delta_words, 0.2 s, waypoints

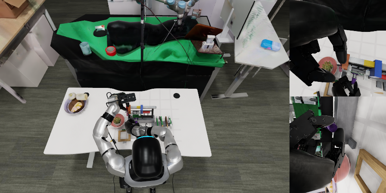R -70 1068 487, 42 54 73, -82 57 5, 16, tips -8 76 126, 1 101 124, -44 50 62. L -122 862 510, 36 86 -36, -28 -26 -92, 29, tips -15 -68 126, -14 -107 125, -52 -47 58. Camera 1138, -1 82 57, 100 1 0

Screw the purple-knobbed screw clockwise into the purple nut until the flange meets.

R right 1 away 2 tipright 3 close 16t500500500i500500500 L tipaway 0 open 5t500499500
